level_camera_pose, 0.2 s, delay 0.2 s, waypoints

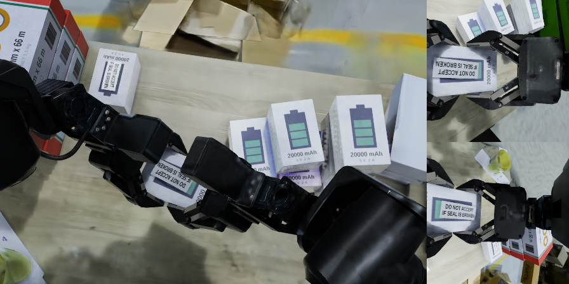R -37 697 153, -66 68 30, 41 0 91, 73. L -67 713 167, 57 78 -27, -43 1 -90, 73. Camera 899, 0 95 30, 100 0 0
R491674288434568530541500591073 L483678292557578473457501410073

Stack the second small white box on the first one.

R491674288433568530541500591056 L483678292557578474457501410056
